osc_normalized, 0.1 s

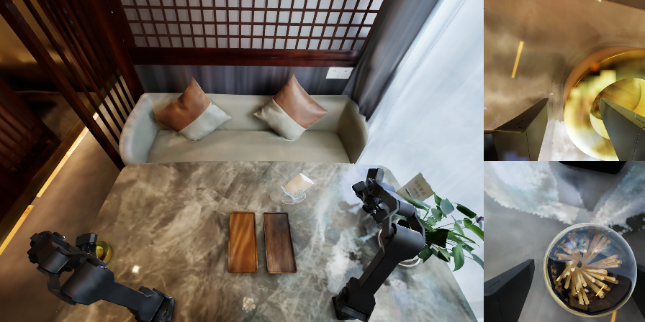R 377 -548 25, 12 -45 -88, -97 -26 0, 74. L 138 598 27, 1 2 -100, 97 25 2, 45. Camera -42 61 877, 63 -2 -78, -1 -100 2

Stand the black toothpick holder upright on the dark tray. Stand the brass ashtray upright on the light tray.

[0.003, 0.000, -0.004, 0.007, 0.011, 0.001, 0.21, 0.000, 0.000, 0.000, 0.005, -0.002, -0.001, 0.95]
